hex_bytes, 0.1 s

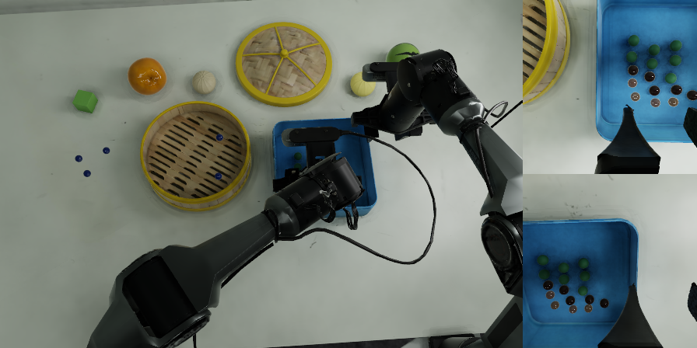R 220 741 358, -1 100 6, 100 1 4, 47. L 82 749 262, -4 95 32, 100 2 5, 49. Camera 855, -1 94 35, 100 1 0

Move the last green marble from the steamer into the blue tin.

7E88147F37F17F58008467FD7FD7FA800800800800
